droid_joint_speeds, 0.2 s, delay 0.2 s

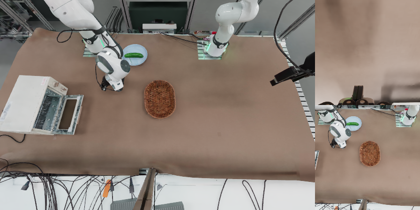R joints 15 22 20 -127 -44 110 -21, 413 125 88, -2 -69 -72, 100 -6 2, 0. Camera 843 543 923, -32 -1 -95, 0 100 0

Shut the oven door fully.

[-0.09, 0.13, -0.12, 0.19, -0.14, 0.01, -0.14, 1.00]
